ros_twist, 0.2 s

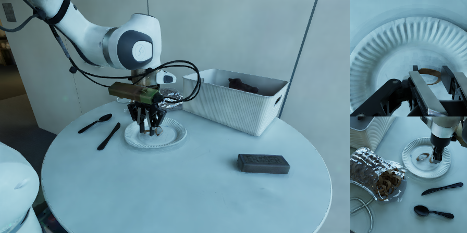R 400 -58 34, -2 2 -100, 4 100 2, 37. Camera -59 -349 354, 83 34 -44, 39 -92 3

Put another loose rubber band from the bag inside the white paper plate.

twist: {linear: {x: 0.000, y: 0.000, z: -0.004}, angular: {x: -0.01, y: 0.01, z: 0.00}}
gripper: {position: 0.006}
